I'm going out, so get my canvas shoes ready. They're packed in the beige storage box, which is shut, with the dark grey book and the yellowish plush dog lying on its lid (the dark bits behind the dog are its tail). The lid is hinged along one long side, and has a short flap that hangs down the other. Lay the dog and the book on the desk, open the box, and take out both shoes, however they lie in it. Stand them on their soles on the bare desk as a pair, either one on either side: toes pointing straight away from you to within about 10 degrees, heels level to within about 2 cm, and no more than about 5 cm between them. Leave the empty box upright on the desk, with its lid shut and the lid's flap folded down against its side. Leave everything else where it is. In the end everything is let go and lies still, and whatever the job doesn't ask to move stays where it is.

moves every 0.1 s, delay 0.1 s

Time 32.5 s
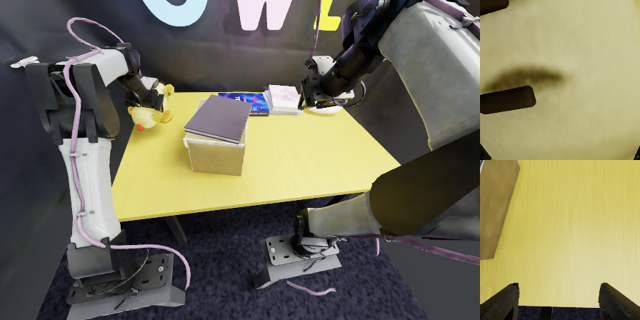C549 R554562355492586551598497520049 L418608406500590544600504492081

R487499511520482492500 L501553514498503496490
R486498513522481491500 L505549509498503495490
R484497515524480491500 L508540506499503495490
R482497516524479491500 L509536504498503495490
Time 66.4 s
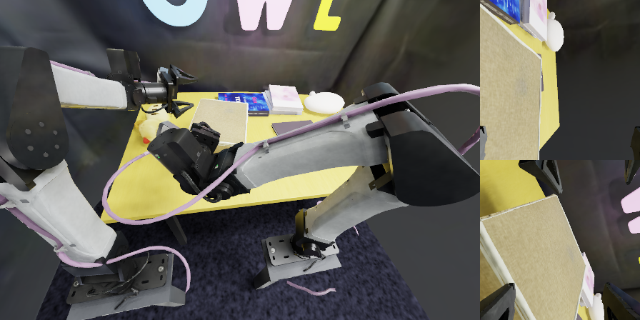C549 R480579342489519598541411522054 L469572383580519556526403496090

R499495500 L482540501500499503500
R499496500 L495553500498501503500
R499496501 L498555501498501502500
R499496501 L499559500496501501500
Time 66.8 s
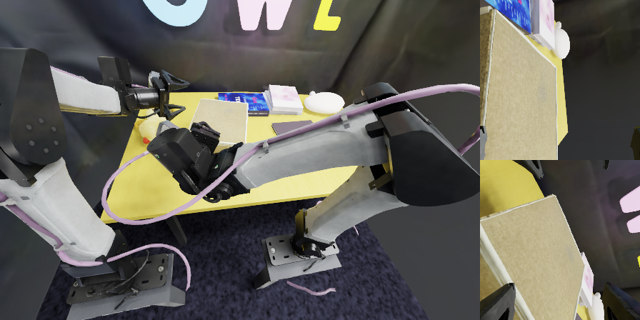C549 R480579341489519598541411521054 L463578383578520559528404496090

R499496500 L499554500496500501500
R499497500 L500550500497500501500
R499497501 L500542499497500501500
R499497501 L506536500
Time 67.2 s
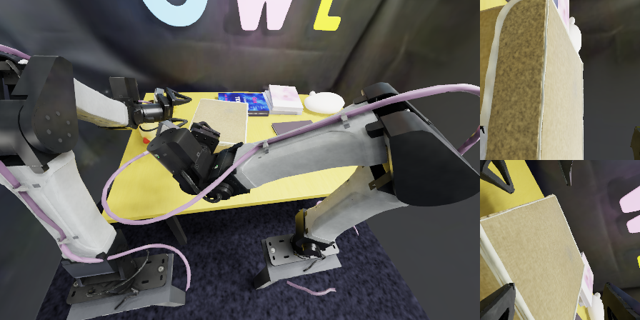C549 R480579341489518598541411521054 L463591383579523557528404500090

R499497501 L510530500
R499497500 L511527500
R499497500 L509525500
R499497500 L507523501497499500500
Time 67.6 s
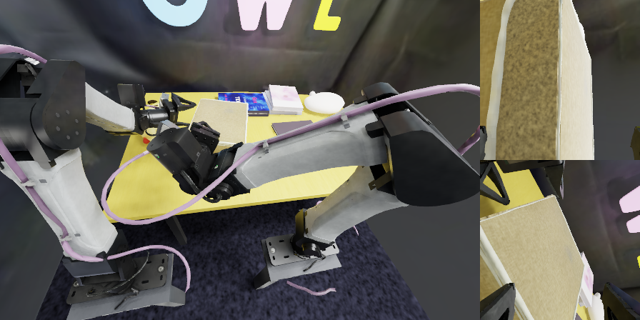C549 R480579342489518598541411521054 L467594383579523557529404499090

R499498500 L506522501496499500500
R499498500 L507522500496499499500
L505522500496499499500
L506521500496499500500
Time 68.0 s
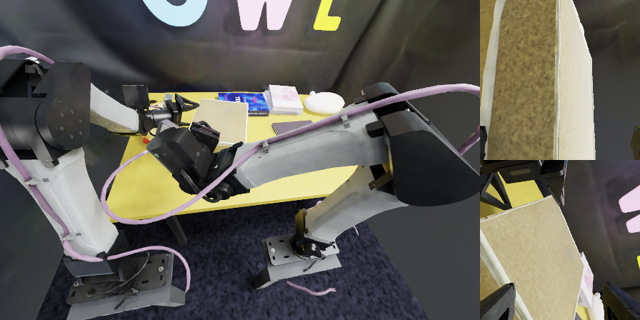C549 R480578342489518598542412521054 L469595384579523557529404498090

R499498500 L508521499496500500500
L508521498496501500500
L507521497496501499500
L507521497496501499500
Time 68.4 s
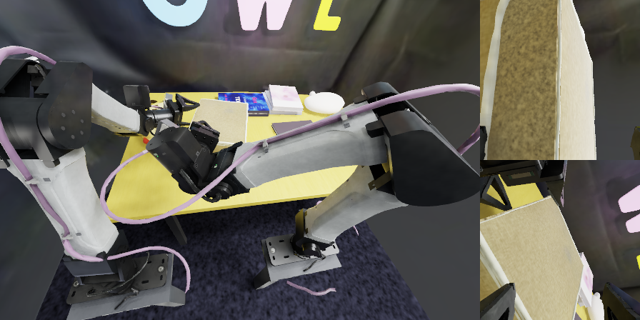C549 R480578342489518598542412521054 L469595385578523558529404498090

L507521496496502499500
L507521496496502499500
L507521496496502499500
L507520496496502500500
L507521496497502500500
L507521496496502500500
L507520495496502499500
L507520495496502499500
L507521495496502499500
L507521495497502500500
L507520495497502500500
L507520495497502500500
L507521495496502499500
L507520495496502499500
L507521495496502500500
L507521495497502500500
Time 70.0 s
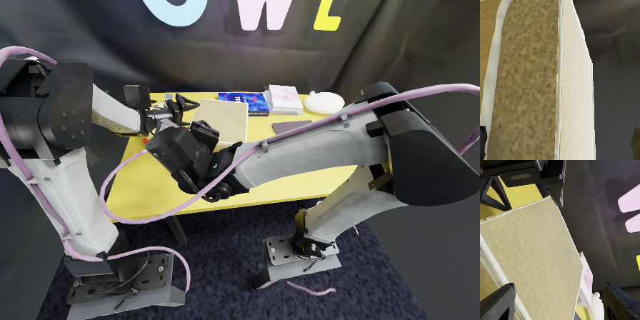C549 R480578342489518598542412521054 L469595385578523559529404499090

L507521495496502500500
L507520495496502499500
L507520495496502499500
L507521495496502499500
L507520495497502500500
L507520495497502500500
L507521495497503500500
L506521495498503500500
L504526495498503500500
L502530495498503500500
L500535494497502500500
L498538494495501499500
L502533494496501500500
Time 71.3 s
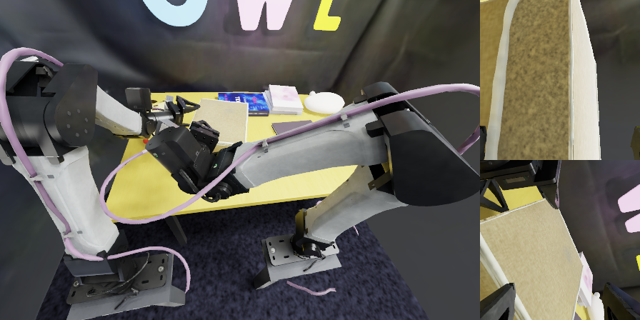C549 R480578342489518598542412521054 L469598385578523558529404499090

L506526495497502500500
L508520495
L508519495
L504520496497501500500
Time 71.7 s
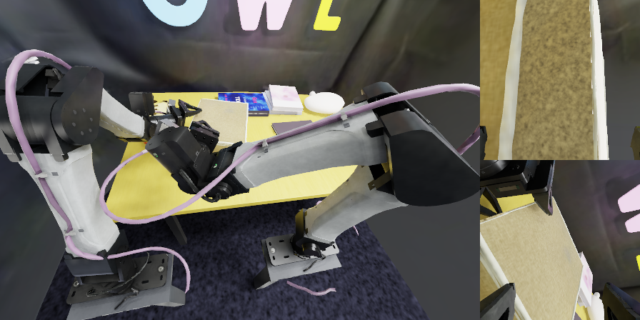C549 R480578342489518598542412521054 L471600385579523557529404499090

L502521496497500500500
L502520495495500500500
L502520494494500499500
L502513494493501499500
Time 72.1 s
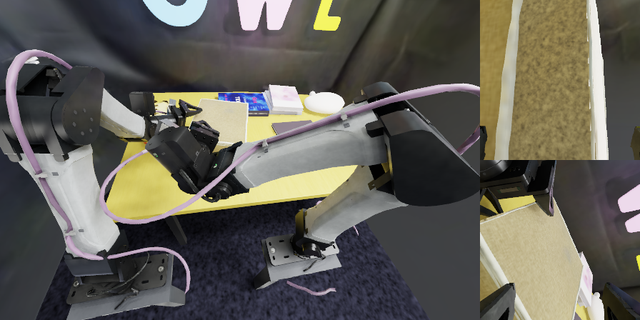C549 R480578342489518598542412521055 L471600385579523557529404498090

L502507494493501500500
L502499494494501500500
L503489495496501499500
L503480496
L503477497
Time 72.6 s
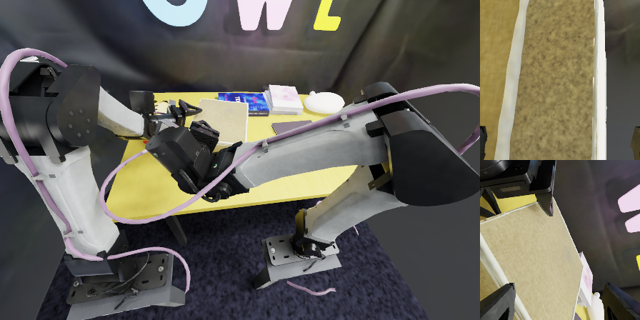C549 R480578342489518598542412521055 L471599384578525557528404504090

L503471497
L502467497500502497500
L502458497502502497500
L501452497503502496500
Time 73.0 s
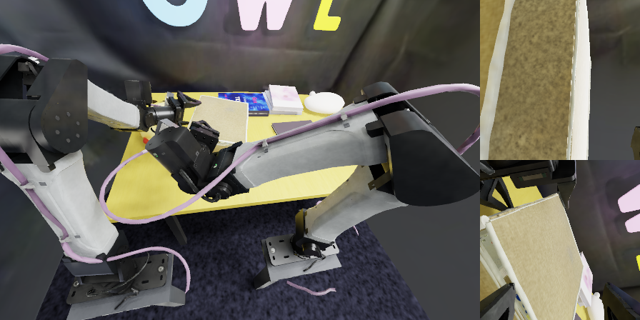C549 R480578342489518598542412521054 L471592384578526557528404505090

L503449498504503496500
L505449498504503496500
L505459498503503497500
L505470498502502498500
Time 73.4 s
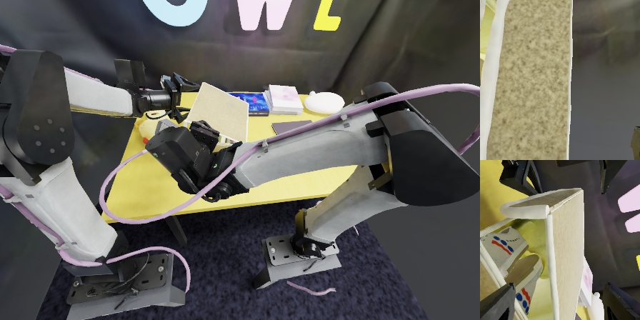C549 R480578342489518598542412521055 L471577384579521558525403501090

L504483498
L502492499
L501496499
L501496499
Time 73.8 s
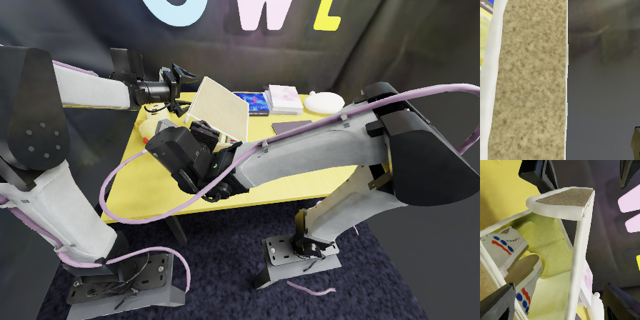C549 R480578342489518598542412521055 L472572384579520557525403500090

L501496499
L501495499
L501495499
L501496499
L501495499
L501495499
L501496499
L501496499
L501496499
L501495499
L501496499
L501496499
L501496499
L501496499
L501496499
L501496499
L501496499
L501496499
L501497500
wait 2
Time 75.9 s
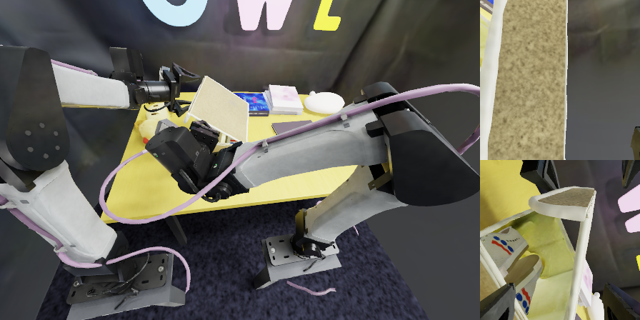C549 R480578342489518598542412521055 L472571384580520557524403500090

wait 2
R498498505500500501500
R496495509501500503500
R498494520501502504500
R500495529502503505500
R505498537501505505500
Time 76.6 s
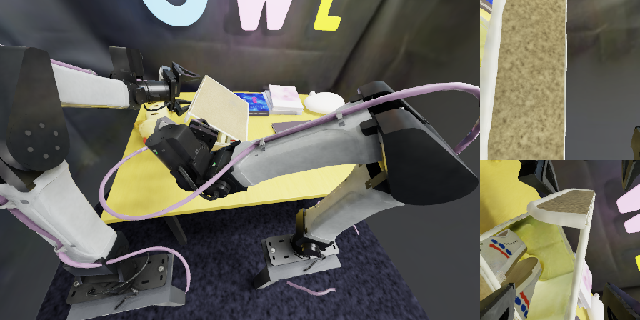C549 R479577344491517598543412519055 L472570384580519557524403499090

R506501538500506505500
R508497530499506510500
R510492521498506515500
R513485510498506522500
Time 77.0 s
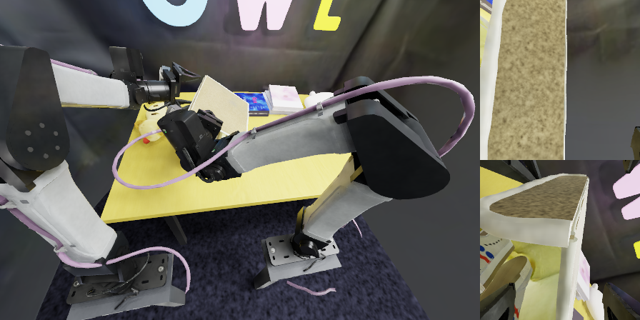C549 R482578355499517599548414515055 L472570384580519557524403499090

R516481504497506525500
R521476500496506528500 L496507496498501502500
R524473499496507530500 L492513491495503504500
R527477498495507530500 L478516491494502507500
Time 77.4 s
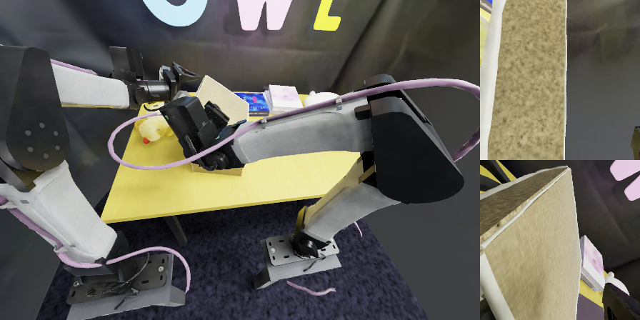C549 R486573357501519598566426514055 L473571383580520556524403499090

R528479498494507530500 L464519492492499510500
R530480498493507531500 L463519493493497516500
R531481498492508531500 L470519492494497521500
R531483498492507531500 L486519489495500525500
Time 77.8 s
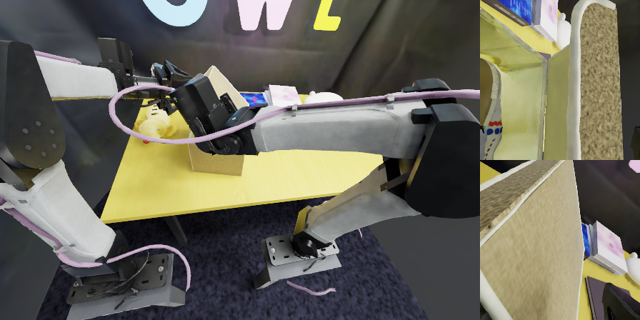C549 R493567356501526597583447514055 L465570383578528555533406500090

R531485498491507531500 L493520487495500528500
R531486497490506531500 L496521487495500530500
R531487497489506531500 L498522486494500531500
R530490496489504530500 L498522486494500531500
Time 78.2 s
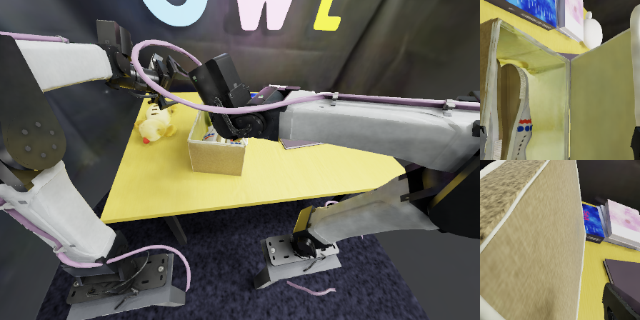C549 R501563356499535594595473512055 L465569382571544555555416498090

R529492495489503530500 L496523485494499532500
R527495494490502530500 L497525484494499532500
R526497494490501531500 L498524484495498533500
R525501493490500531500 L500523483495498533500
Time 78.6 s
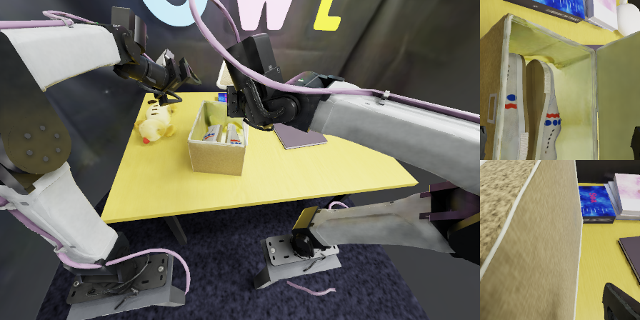C549 R511559356492542590600501508055 L468570380558562554575434496090

R524506492490498530500 L501522483496497533500
R527509494492500528500 L504521482496498532500
R531510496493503526500 L506521481496498531500
R519508497496502518500 L498518485496497524500
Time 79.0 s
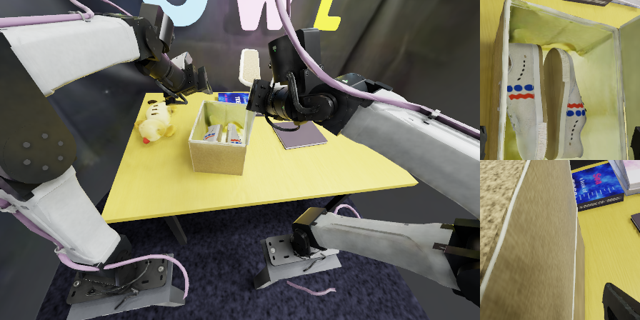C549 R523560355484547587596528502055 L476573376541575553590456493090

R512507498497501514500 L499519485496498524500
R507506499498500511500 L500519486496498524500
R507506499499500509500 L498518488497498522500
R505505499500500507500 L501520488496499520500
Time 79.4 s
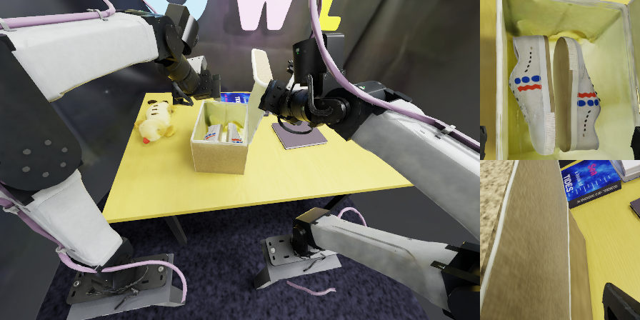C549 R529561355482548586592540498055 L482573372528580553596473490090

R500503499500500505500 L497524490495498519500
R498502499500499504500 L496523492495497518500
R499502499501499503500 L497524494495498517500
R499502499 L495526495494498516500
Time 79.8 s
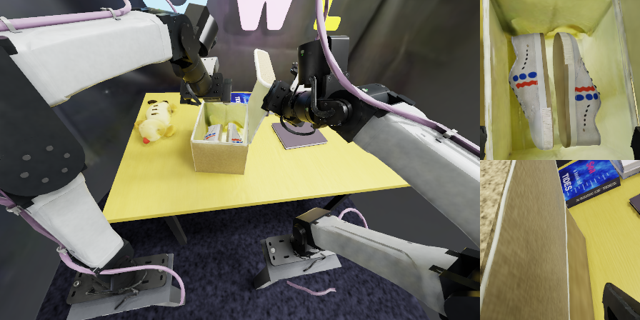C549 R530561355481548586591542497055 L488573369521581555598483487090

R499502499 L492527496493497514500
R500502499 L491526496493497514500
R500502499 L492525495494497514500
R500502499 L493524495494498514500
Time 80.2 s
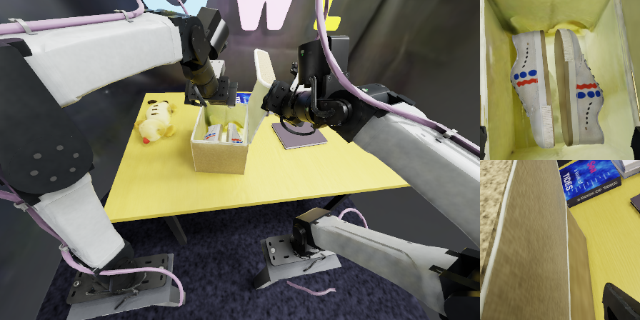C549 R530561355480548586590542497055 L490574368517582554598489486090

R500502499 L492524495494497513500
R500502499 L490524497494497512500
R500502500 L487524498494497510500
L486523498494496509500
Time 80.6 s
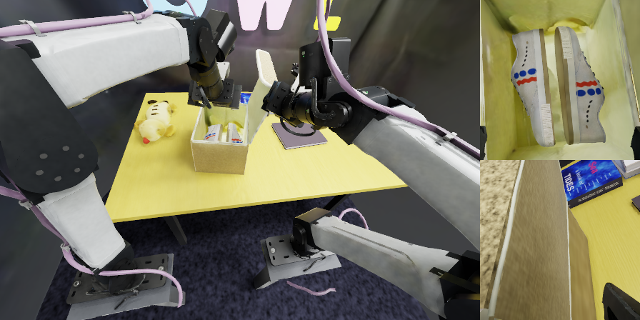C549 R530561355480547586590543498055 L492574367514583555599494485090

R499502500 L487523498494497509500
R499503500 L487523498494497509500
R500503500 L487523498494497509500
R499503500 L487523498494497509500
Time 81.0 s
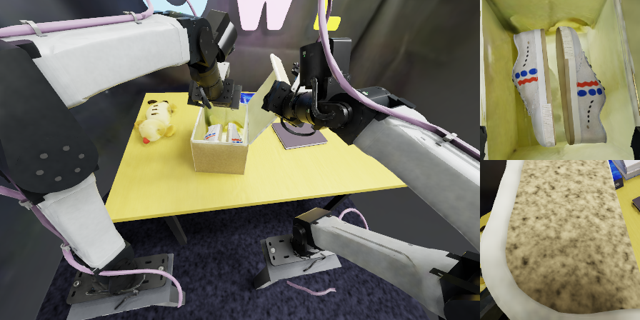C549 R530561355480546586590544498055 L491574367513583555599494485090

R499503500 L487523498494497509500
R499503499 L487523498494497509500
R499503499 L487523498493497509500
R499503500 L489521498494497507500
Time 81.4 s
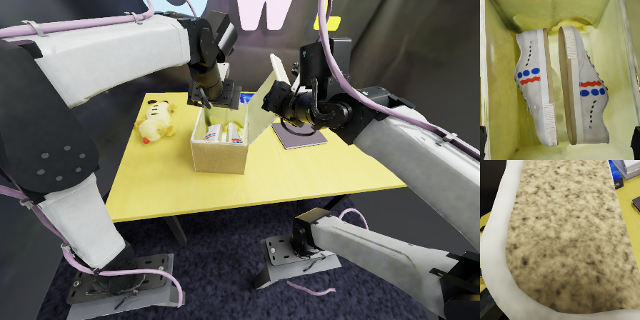C549 R530561355480546586590544498055 L491575367511583554599496486090

R499503500 L490518498495498506500
R499503499 L491514498496498506500
R499503500 L491514498496498505500
R499503500 L491514498496498505500
R499503500 L491514498496498505500
R499503499 L491514498496498505500
R499503499 L491514498496498505500
R499502499 L492514498496498505500
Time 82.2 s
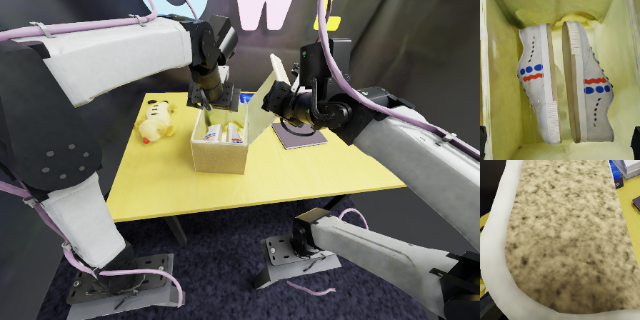C549 R530561355480547586590544498055 L490576367509584553599497487090

L494513498496499504500
L496509498497499503500
L497506498
L497505499
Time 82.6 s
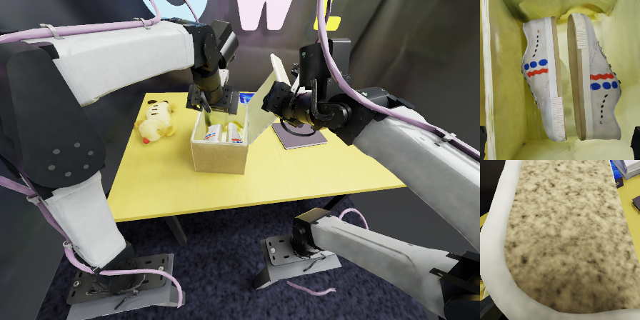C549 R530562355480547586590544497055 L489579367507586551599500488090

L497504499
L497504500
L494512494494498504477
L490519489488497507477
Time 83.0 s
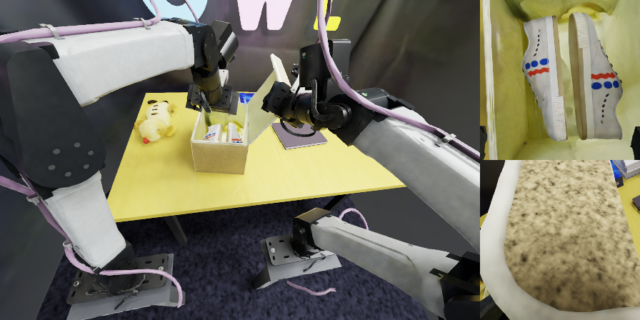C549 R530562355480547586590544497055 L489579367506586551599500488084

L491528494483495509488
L493531501481493511500
L499532511483493509500
L501533517486493508500
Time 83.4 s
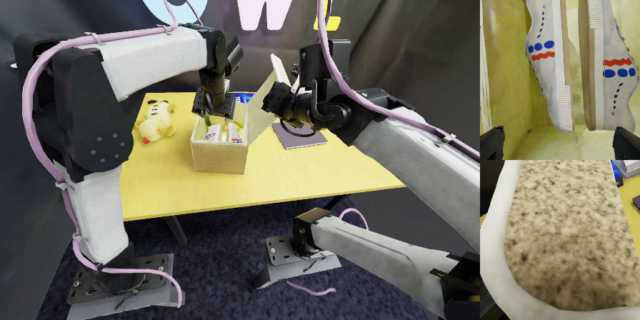C549 R530562355480547586590544497055 L489587368498592538599507490067

L499523511490495505500
L495524507493495504500
L491525504494496504500
L491520505496496503500
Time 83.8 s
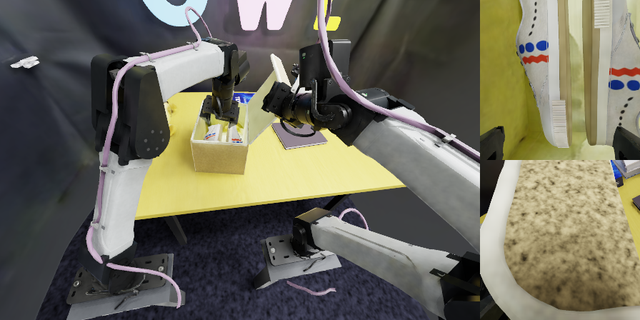C549 R530562355480547586590544497055 L491596372492595529599511492067

L490524503496496502500
L490523502498497502500
L490522500498497501500
L491518501
